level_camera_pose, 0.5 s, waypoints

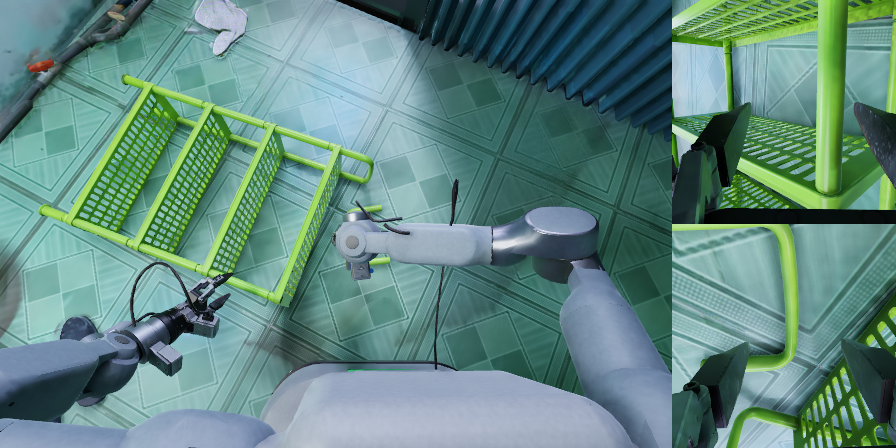R 40 993 228, -3 97 26, -99 0 -11, 61. L -260 870 78, 48 69 54, -24 70 -68, 67. Camera 1103, 0 97 26, 100 0 0
R510748307497597526401500489061 L435718269548569554476570432067

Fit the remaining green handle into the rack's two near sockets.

R510748307497596526401500489062 L432720263548569555476570433068
